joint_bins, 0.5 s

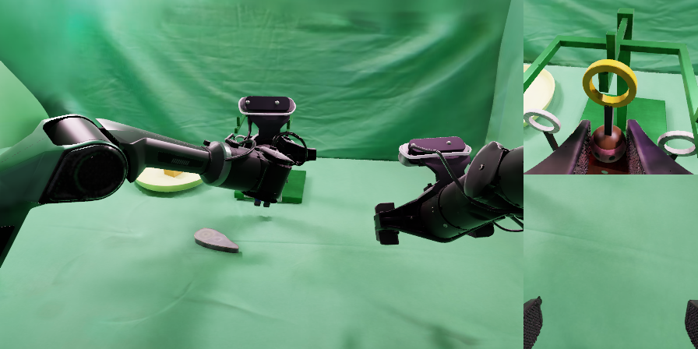R joints 8 70 -32 23 13 -27, 312 -229 128, 67 19 -72, 27 -96 0, 99. L joints -46 129 -97 -91 -54 68, 507 17 145, 93 19 -33, 18 -98 -4, 25. Camera -273 -99 511, 87 14 -47, 16 -99 0

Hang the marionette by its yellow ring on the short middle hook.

128 128 128 128 128 128 255 128 129 126 128 128 129 36
